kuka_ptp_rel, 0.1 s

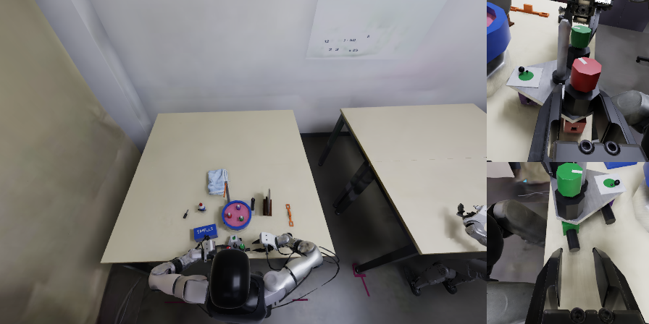R joints -79 -73 125 -2 61 -39 35, 199 -83 42, -2 87 -49, 100 1 -2, 29. L joints -25 72 -71 -9 -47 -36 -29, 179 44 53, 17 -97 -20, -98 -18 3, 29. Camera -65 -41 1072, 62 1 -79, 0 -100 -2

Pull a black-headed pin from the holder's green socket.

R: PTP_REL {A1 1.53, A2 0.16, A3 -3.12, A4 0.46, A5 -0.81, A6 1.90, A7 1.98}
R: GRIP(28.3)
L: GRIP(0.0)
